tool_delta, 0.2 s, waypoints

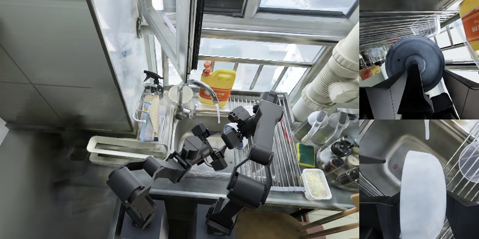R 235 742 415, -20 95 25, 83 3 55, 38. L 176 739 397, 80 19 57, -50 -33 80, 51. Camera 875, 1 84 55, 100 -1 0

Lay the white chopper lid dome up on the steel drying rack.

R477538502473495485490 L510544465488507501501
